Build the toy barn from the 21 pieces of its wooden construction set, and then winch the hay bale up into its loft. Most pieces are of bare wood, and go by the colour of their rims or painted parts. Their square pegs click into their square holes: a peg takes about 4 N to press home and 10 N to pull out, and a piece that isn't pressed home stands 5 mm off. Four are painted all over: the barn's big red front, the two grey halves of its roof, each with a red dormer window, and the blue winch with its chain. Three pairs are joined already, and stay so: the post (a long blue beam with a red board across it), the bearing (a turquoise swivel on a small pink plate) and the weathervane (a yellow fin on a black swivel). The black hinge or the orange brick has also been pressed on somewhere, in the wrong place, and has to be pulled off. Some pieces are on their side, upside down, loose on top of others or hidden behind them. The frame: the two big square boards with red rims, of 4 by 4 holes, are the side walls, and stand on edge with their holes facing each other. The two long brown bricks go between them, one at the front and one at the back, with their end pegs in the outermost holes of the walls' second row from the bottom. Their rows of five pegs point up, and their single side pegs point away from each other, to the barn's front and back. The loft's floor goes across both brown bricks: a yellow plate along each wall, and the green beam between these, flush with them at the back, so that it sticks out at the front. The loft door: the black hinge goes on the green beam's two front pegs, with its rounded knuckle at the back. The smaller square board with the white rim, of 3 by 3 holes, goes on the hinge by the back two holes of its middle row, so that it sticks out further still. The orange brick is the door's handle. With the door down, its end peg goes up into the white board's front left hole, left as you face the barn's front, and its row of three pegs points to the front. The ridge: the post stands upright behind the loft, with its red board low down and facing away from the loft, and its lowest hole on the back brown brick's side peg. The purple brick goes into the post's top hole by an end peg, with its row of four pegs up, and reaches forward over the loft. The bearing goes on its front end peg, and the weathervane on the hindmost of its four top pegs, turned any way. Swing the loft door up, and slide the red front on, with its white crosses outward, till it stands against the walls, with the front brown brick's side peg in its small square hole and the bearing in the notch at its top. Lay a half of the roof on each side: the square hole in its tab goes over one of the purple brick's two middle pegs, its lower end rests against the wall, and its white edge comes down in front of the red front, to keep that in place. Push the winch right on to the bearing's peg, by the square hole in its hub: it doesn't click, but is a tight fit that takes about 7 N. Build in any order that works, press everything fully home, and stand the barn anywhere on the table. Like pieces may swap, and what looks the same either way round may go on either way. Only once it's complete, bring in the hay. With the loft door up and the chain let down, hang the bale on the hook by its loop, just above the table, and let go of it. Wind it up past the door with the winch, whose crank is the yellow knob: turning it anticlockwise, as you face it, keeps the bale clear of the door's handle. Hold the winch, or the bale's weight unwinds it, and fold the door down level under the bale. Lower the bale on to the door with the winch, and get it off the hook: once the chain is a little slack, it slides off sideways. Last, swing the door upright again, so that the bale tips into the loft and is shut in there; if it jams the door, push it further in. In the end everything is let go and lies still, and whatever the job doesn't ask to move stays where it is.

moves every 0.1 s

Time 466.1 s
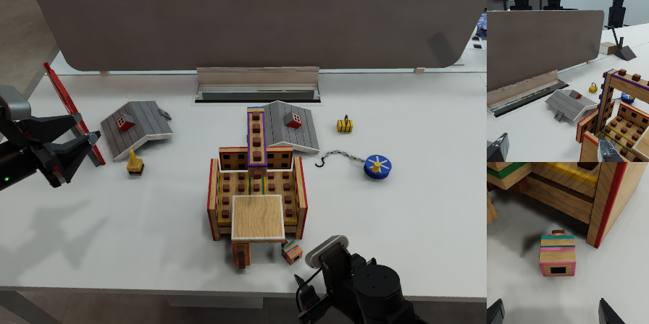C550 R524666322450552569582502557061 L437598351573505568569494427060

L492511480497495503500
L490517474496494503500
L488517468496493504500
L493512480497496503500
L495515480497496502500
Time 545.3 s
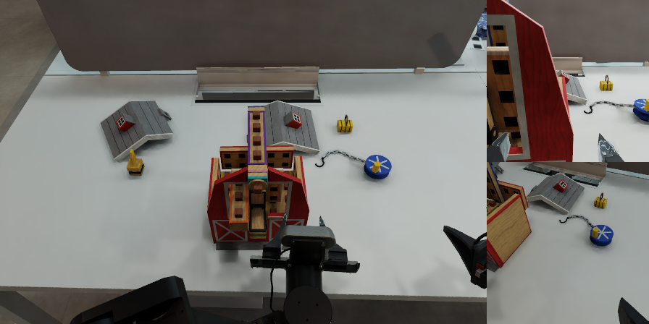C550 R579620322457544579589506546087 L522639334512494599599497488059

R511501529491500497500 L499475476500507500500
R510505531490500497500 L498474475500509501500
R511506534490500496500 L497471475500510501500
R507503520494501497500 L499483483500506501500
R505507519494500497500 L497486482499507501500
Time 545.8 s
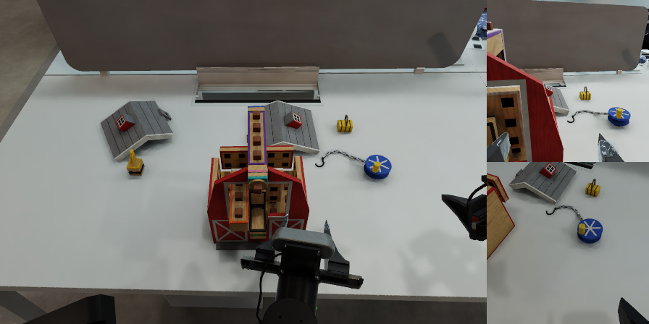C550 R583621336458555572588508546087 L522627325525493597597497475059

R505509526492499496500 L494484476499509502500
R506513533491499495500 L491474472500511499500
R504516532491499494500 L490477469500513500500
R502518530492499494500 L488482469500513501500
R502519530492499494500 L486484469499513501500
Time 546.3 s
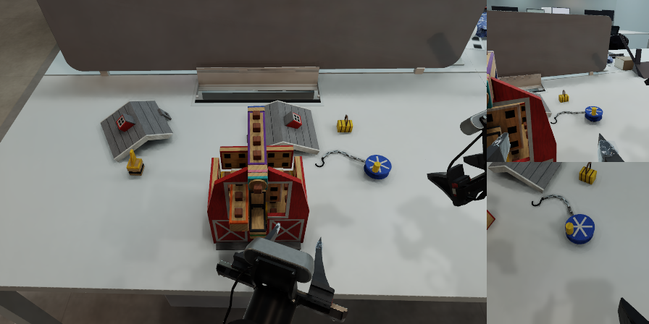C550 R585628352460567562588508547087 L516615312543493590590496456059

R501520529492499494500 L483489471499513502500
R499522529492499494500 L480493473500513503500
R497522527493498494500 L480496476500513503500
R496524525493498494500 L479501496500509507500
R495525524493498494500 L478507514500504511500
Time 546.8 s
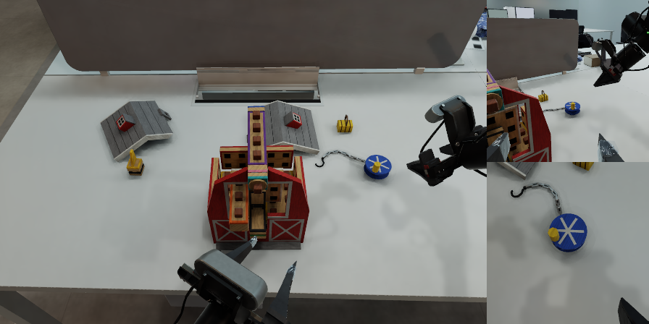C550 R583639366464577552587507550087 L507610304560494580580499440059

R495526523493498494500 L477512523501502513500
R494526521494498493500 L478513524500501513500
R493527519495498493500 L479513525499499512500
R492527519495498494500 L478513526499498512500
R497516512497499496500 L487509515500499508500
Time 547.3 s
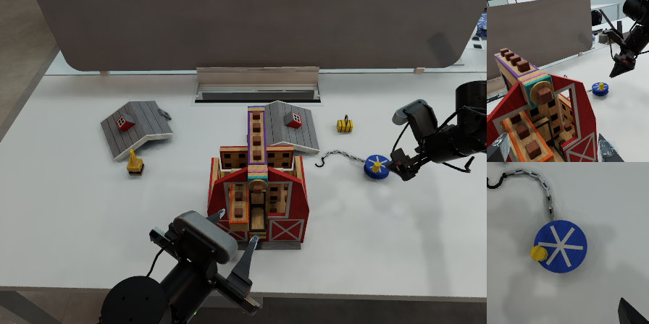C550 R579653376469585543585505553087 L495615317559505580580512441059

R497514508497499496500 L484507513499500507500
R495515510498499496500 L478508517498499508500
R495521511497499496500 L471511522497497509500
R496513507498499497500 L484508512498499506500
R500503503 L482507509498500506500
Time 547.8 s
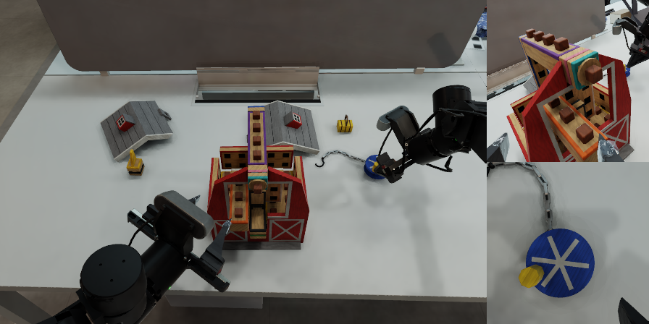C550 R577660380471587539584504554087 L485619325557513581579518441059

R502498501 L474508512497499506500
R502498500 L467510515496498507500
R502498500 L482507508497499505500
R502498500 L481507504496500504500
R501499500 L472508505496499505500
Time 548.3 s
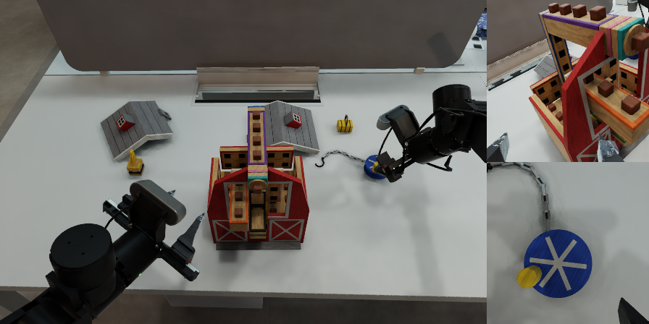C550 R577660381472588539584503554087 L473622330555522581579520442059

L464510507495498505500
L480507503496500504500
L480507499496500503500
L472507498495499502500
L464509498494498502500
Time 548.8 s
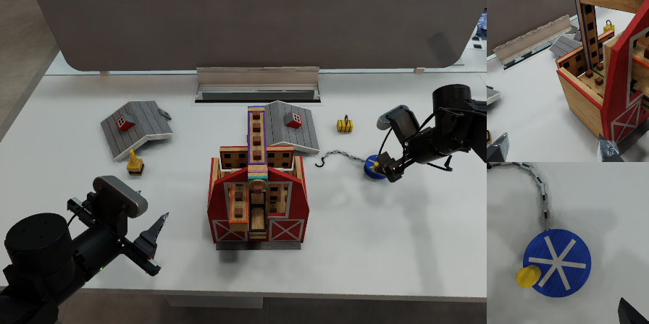C550 R577660381472588539584502554087 L458625332551529581580519443059

L480507497495500501500
L481505493496500500500
L473504490495499499500
L466506488494498498500
L481506491495500499500
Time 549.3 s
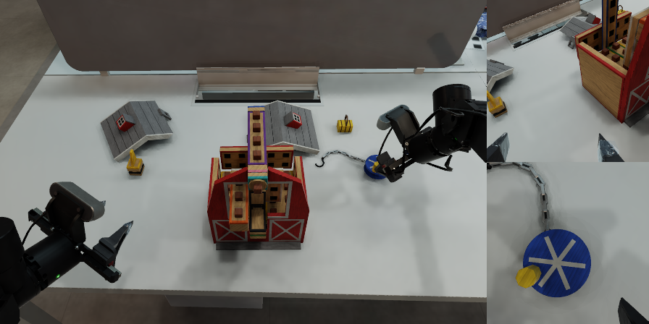C550 R577660381472588539584502554087 L444627328549534580582513444059

L484503487497500497500
L479500483497499495500
L478501483497498495500
L484503485496499496500
L489500487498500496500
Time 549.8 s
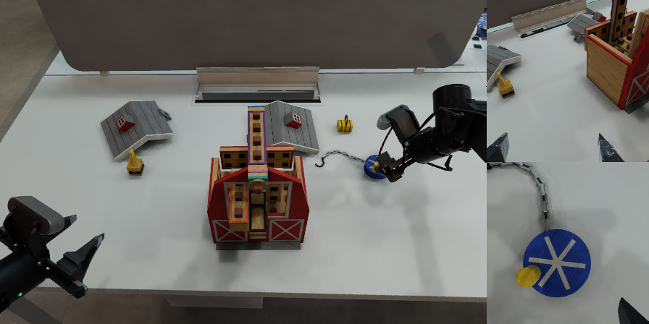C550 R577660381472588539584502554087 L434626322549533581585505447059

L492499488499500496500
L495498490500500496500
L496499492499499497500
L497500493499499497500
L497500493
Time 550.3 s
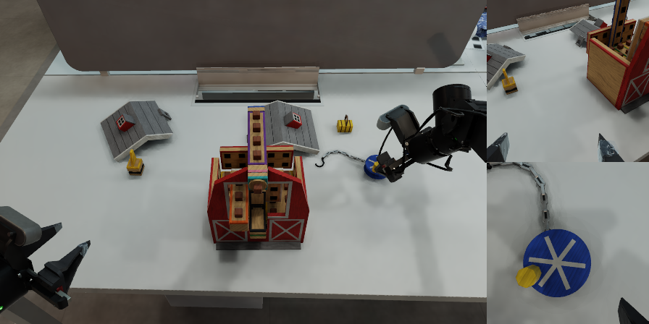C550 R577660381472588539584502554087 L431625318549530582586501449059

L497500494500500497500
L497500494
L498500495499500498500
L501502497
L502501499
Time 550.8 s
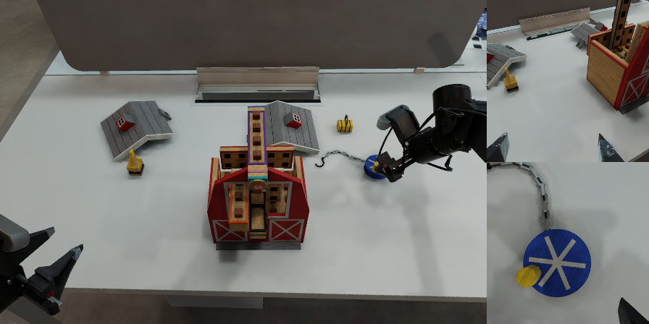C550 R577660381472588539584502554087 L429624316548528583586499450059

L501502500
L501502500
L502502500
hold
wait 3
R498507505
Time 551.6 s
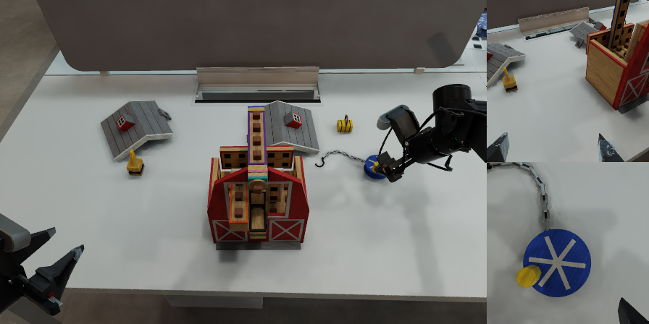C550 R577660381472588539584502554087 L429624316549528583586498450059

R495513509
R495517511
R496512507
R497509507
R498509508
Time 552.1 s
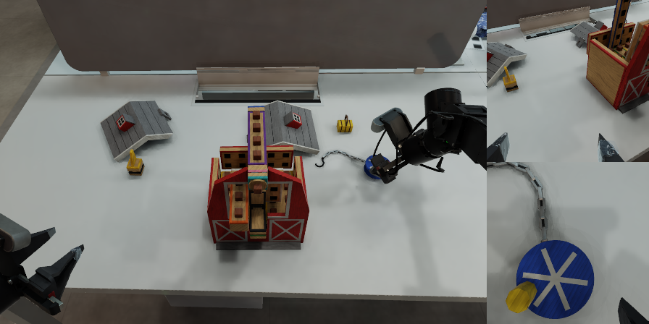C550 R576665383472588539583502555087 L429624316549529583586499450059

R497511508501500500500
R497510507
R497508507
R497509506
R497509506
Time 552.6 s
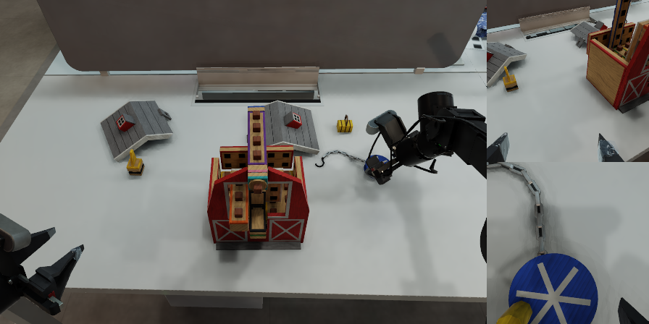C550 R575668385472587540583501555087 L429624316548529583586499450059

R498507505
R499504503
R500502503
R500503502
R500503502
R500503502
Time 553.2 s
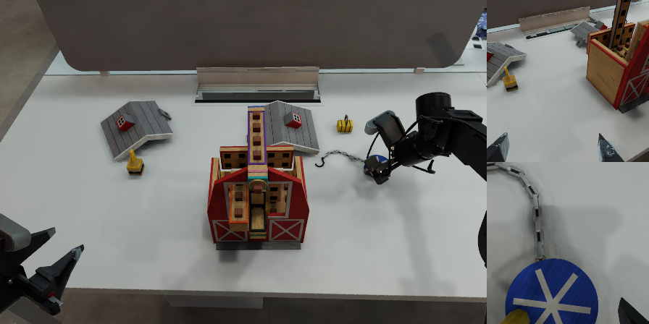C550 R574669386472587540583501555087 L429624316548529583586499450059

R500503501
hold
hold
hold
R500500501501500500460
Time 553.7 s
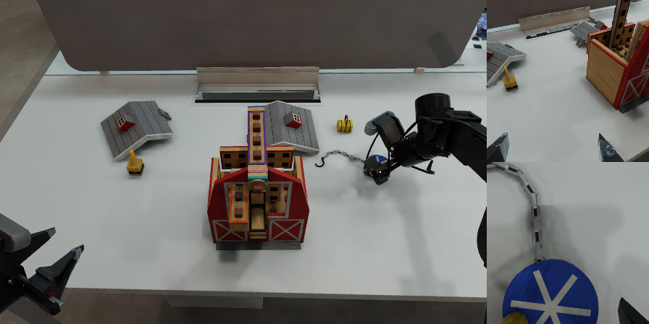C550 R574669386472587540583501555080 L429624316549529583586499450059

R500500500500500500460
R500500499500500500460
R500501499500500500460
R500500499500500500460
R500500499500500500460
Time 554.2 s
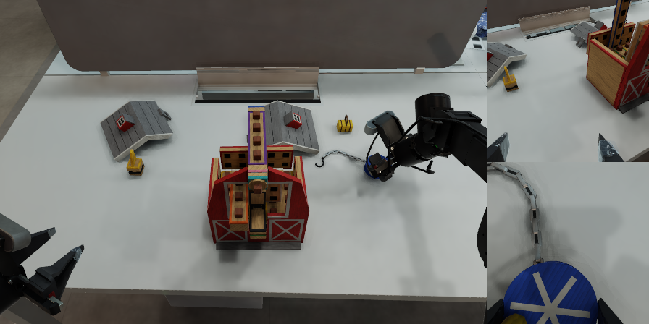C550 R574669387472587541584501555059 L429624316549529583586499450059

hold
hold
hold
hold
R499491496 L503492508493499498500
R499480492499500501490 L507484516486497496500
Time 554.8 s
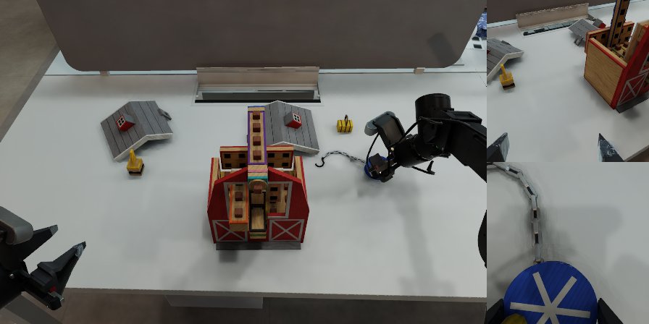C550 R574669385472588540584502555059 L430622318549533581586494450059

R500468489 L509482518484496496500
R500459490 L508486516484495496500
R499459491 L507489514485494497500
R499460489 L509488515486494498500
R499461487 L511488515487494499500
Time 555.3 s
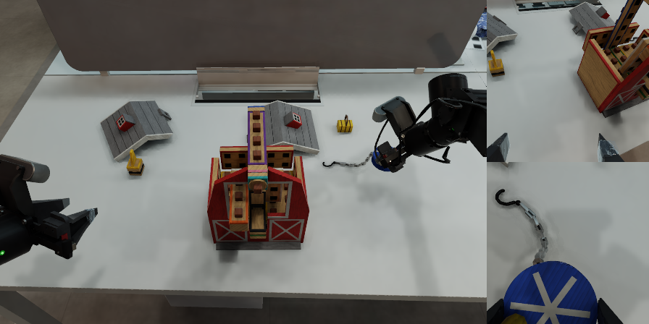C550 R574653380472588539584502555059 L436615326546549574588480458059

R499459485 L512488515487494500500
R500472491 L506492509491495500500
R500472490 L510492510491494501500
R499468488 L516489513489493502500
R499459485 L520486516489493502500
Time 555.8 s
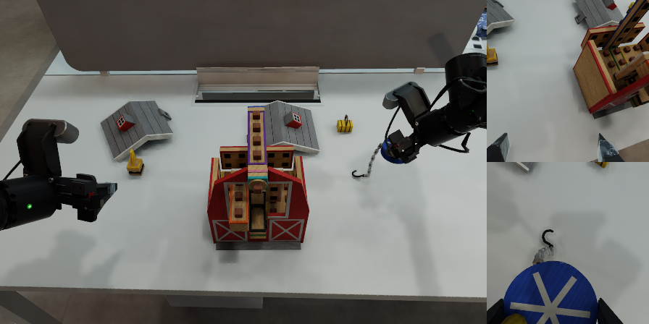C550 R574638374472588539584502554059 L444610332540563567591476468059

R499470491 L511492510492494502500
R498473489 L514493508493493503500
R497470485 L523489510493492505500
R497462482 L530485513493491506500
R498471488 L516491508495492504500
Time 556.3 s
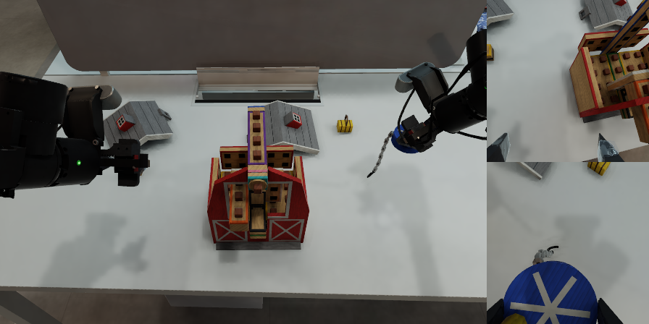C550 R574624368473587540584502554059 L455605338530572562595479478059

R496477484500498500490 L516493503497492504500
R493477477500497499490 L523490503498491506500
R492471472502496498490 L532487505498492506500
R494478482502497499490 L517493504499493504500
R493487479501497498490 L516494501501493504500
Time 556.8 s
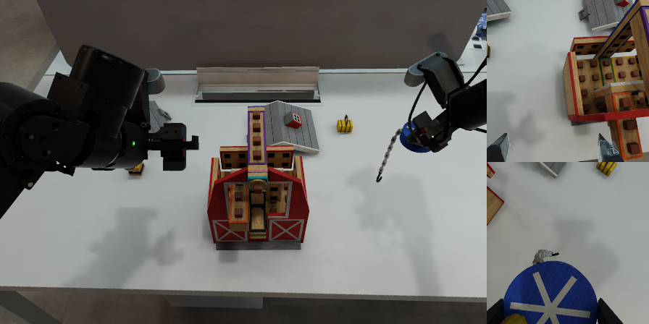C550 R572615359473588539582500557059 L467601340519576562598486488059

R492490472501496497490 L524490500503493506500
R490483467503495496490 L533488500503494506500
R494487479503496498490 L518493500502494504500
R495493478502496497490 L516498503503494503500
R493496471501496497490 L523499506504494504500
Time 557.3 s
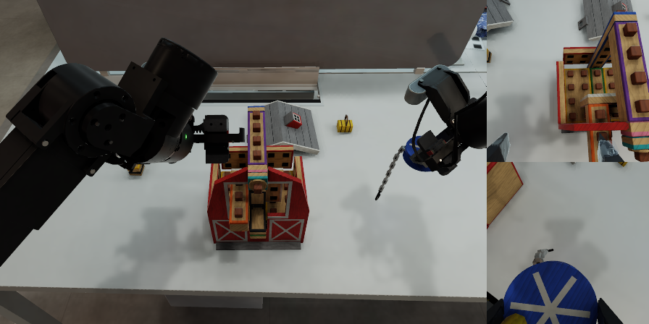C550 R568611345475589538579496561059 L480598340510574566600492494059

R491491466503495496490 L533501507504496504500
R495492479503496497490 L519501504503497503500
R495497481502495496490 L515504508503496502500
R493501476502493494490 L519506513504496501500
R491498470504491493490 L528513515504497502500
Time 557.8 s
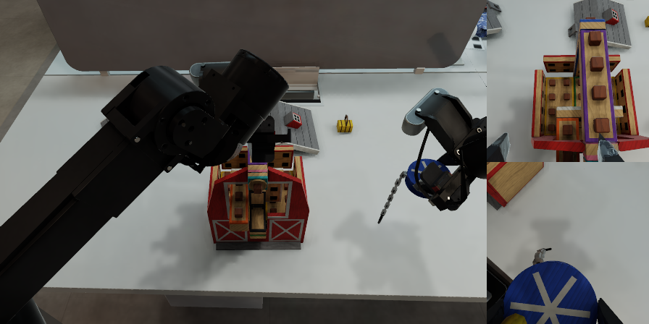C550 R564610331478589539573489568059 L494603344505572569600496496059

R495497482504494495490 L519507510503498501500
R494499492504491494490 L515507512504498500500
R491502495505488491490 L518510516505497500500
R492500496505489492490 L516510514504498500500
R492498497506489491490 L507504507
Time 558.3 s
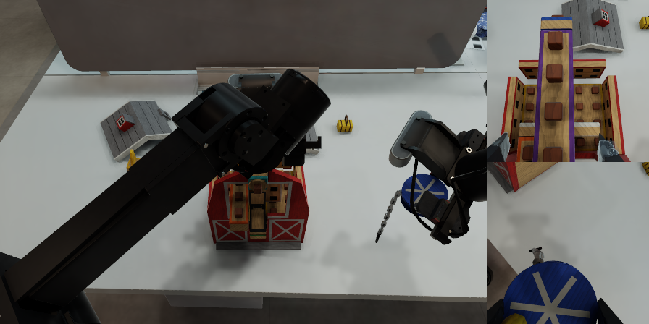C550 R560610325481590540559478578059 L503610349504571570600498497059

R490500498507486489490 L499494503503499500500
R488499496507484487490 L497494502
R488499497508484487490 L497494502
R489499496508484487490 L497495502
R490498496508484487490 L497494501
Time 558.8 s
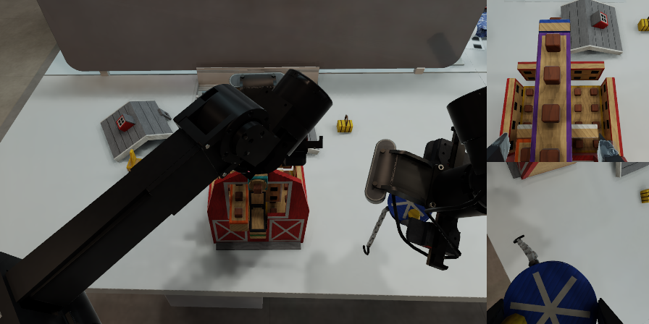C550 R554611321488589544531461587059 L503609349504570571600498497059

R490498496509484487490 L498495501
R490498497509483487490 L498496500
R490497497509484487490 L499497500
R490497497509484487490
R490496496509484487490
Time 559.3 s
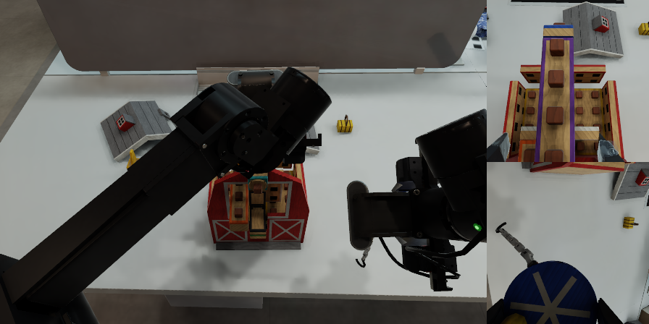C550 R548611317493586551497448586059 L503608350503569572600497498059

R491496496510484487490
R491496496510485487490
R491495496510485487490
R491495496510485487490
R492495495510485487490
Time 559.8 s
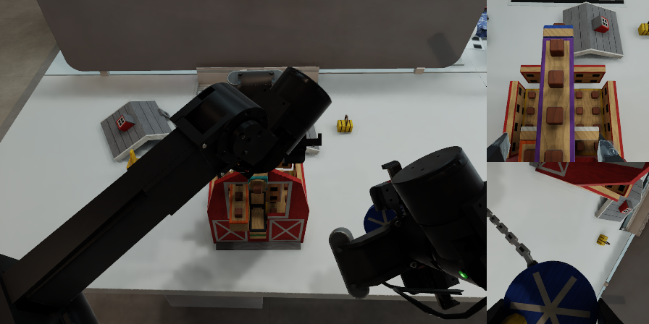C550 R543611312495580560464442574059 L503608350503569572600497498059

R492494495511486487490
R492494495511486487490
R492494495512486488490
R492494495512486488490
R493492495512486487490
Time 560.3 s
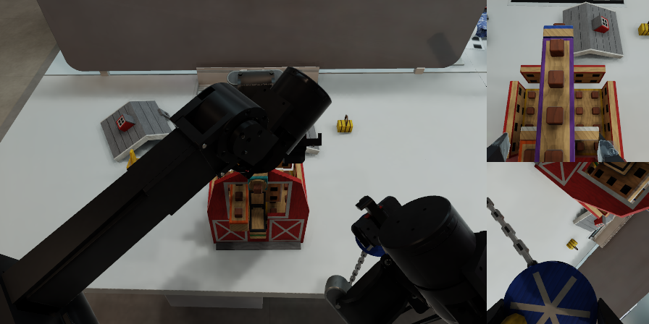C550 R539611307493571570437443552059 L503608350503569572600497498059

R493492495512486487490
R493492494513487487490
R493492493513487487490
R489492496514488488490
R484492498514488488490
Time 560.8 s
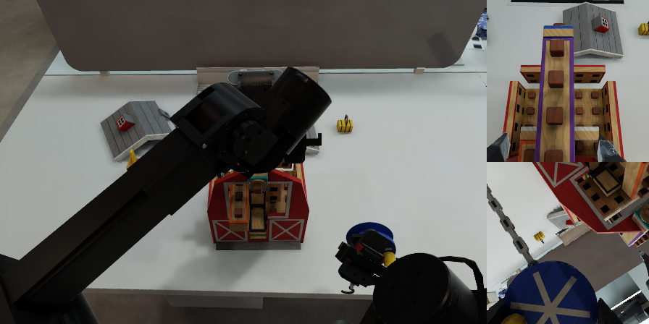C550 R534609303488560579416451524059 L503608350503569572600497498059

R474495505511491491490
R467497511509495494490
R463499513508496495490
R476497509506498498490
R477498509505499499490
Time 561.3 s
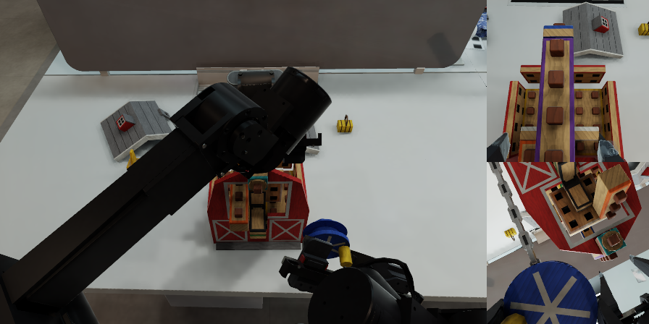C550 R521611305486554583410457512059 L503608350503569572600497498059

R471500511505499498490
R463503512505498498490
R476498509505499500490
R478498512505500500490
R476501516505500499490
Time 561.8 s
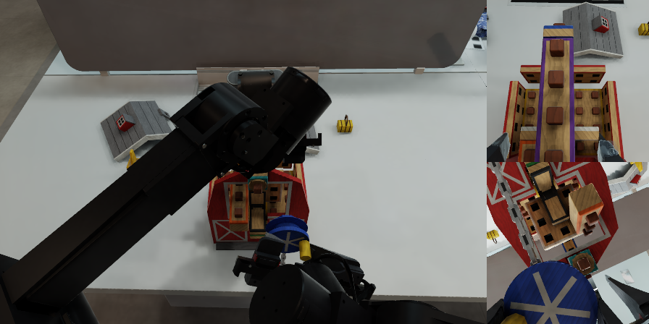C550 R508615309485551584408461507059 L503608350503569572600497498059

R474504516504499499490
R478500514504499500490
R485496515503500501490
R491496516503500502490
R495495515
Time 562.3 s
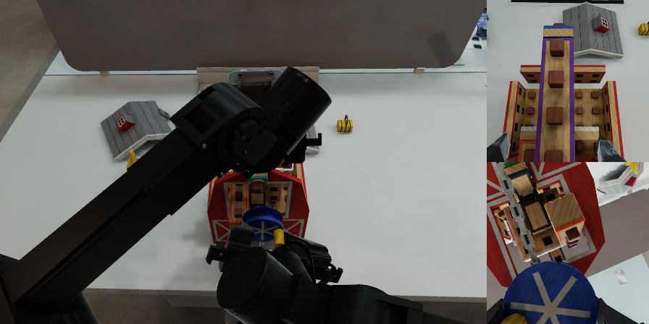C550 R501617316484549586408462505059 L503608350503569572600497498059

R495496512
R495498510
R495497510
R496496510
R496495510
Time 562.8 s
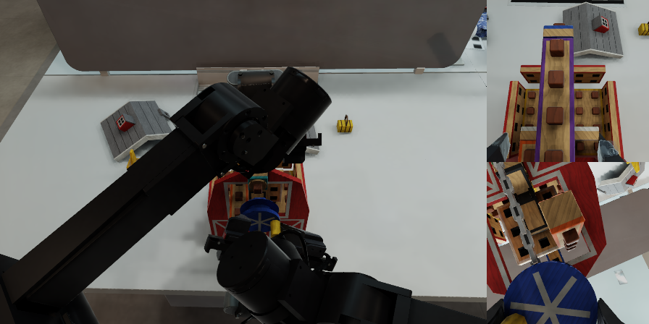C550 R500618320484549586407462504059 L503608350503569572600497498059

R496495509
R496494506
R497494503
R497494502
R498495503
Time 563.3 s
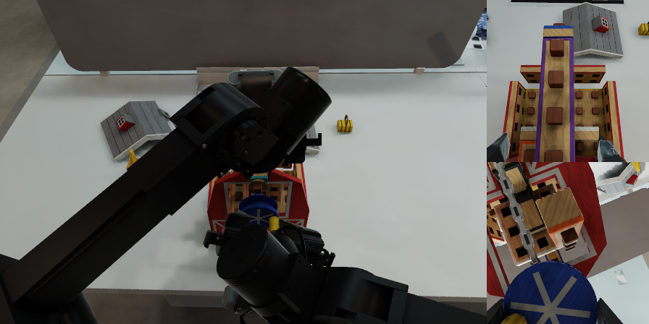C550 R500618321484549586408462504059 L503608350503569572600497498059

R498495503
R498496502
R499497501
hold
hold
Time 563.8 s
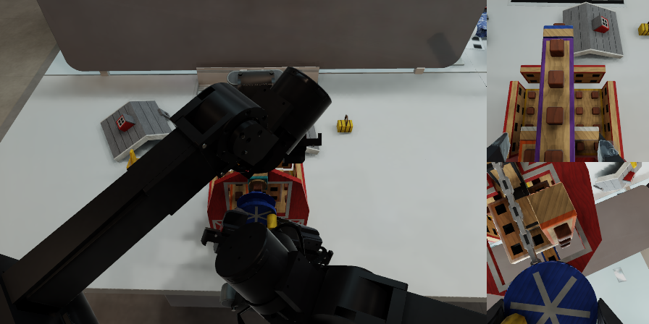C550 R499617321483548586408461504059 L503608350503569572600497498059

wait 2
L500507507
L500513512
L500515514
L501509509
L503507507
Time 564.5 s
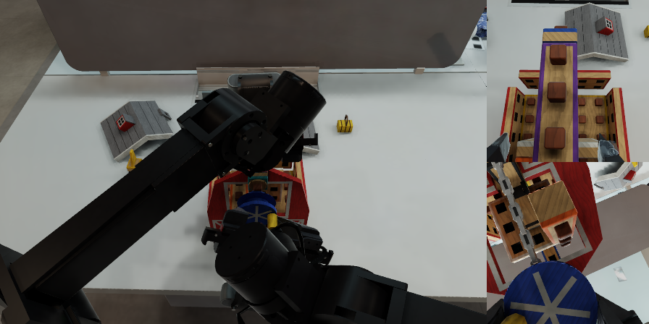C550 R499617321484548586408461504059 L502612354502568573600498499060

L503508506
L502510507
L501509506
L502507505
L502507505
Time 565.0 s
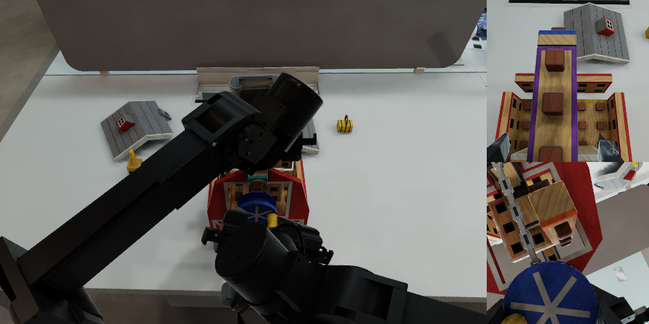C550 R499617321484548586408461504059 L503615357503568573600498499060

L502507505
L501506504
L502504502
L502503500
L502502499
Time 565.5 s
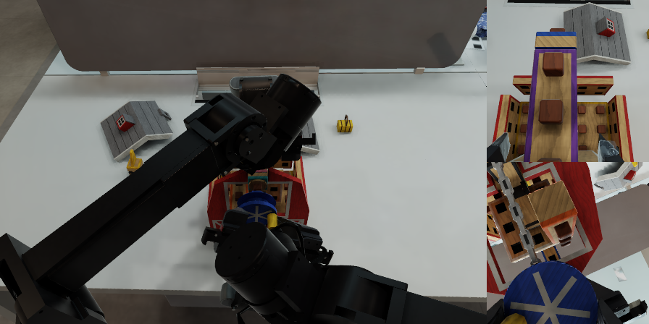C550 R499617321484548586408461504059 L503617358502569573600498499060

L502502499
L502502499
L501501500
hold
L500500500500500500460
